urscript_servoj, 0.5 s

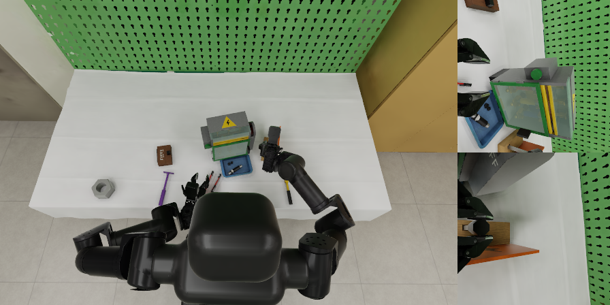R joints -30 -33 40 -100 -85 37 -65, 564 -178 148, 70 -10 -71, -14 -99 0, 20. L joints -2 60 -58 -135 46 3 56, 371 133 172, 92 -17 -34, -18 -98 0, 39. Camera -21 12 1269, 43 0 -90, 3 -100 1
servoj([-0.5184, -0.5832, 0.7047, -1.7437, -1.4809, 0.6441, -1.1301]) # right
rq_move(207) # right
servoj([-0.0289, 1.0520, -1.0093, -2.3555, 0.8047, 0.0500, 0.9861]) # left
rq_move(159) # left

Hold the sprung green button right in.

servoj([-0.5083, -0.5756, 0.7186, -1.7204, -1.4535, 0.6272, -1.1051]) # right
rq_move(244) # right
rq_move(158) # left
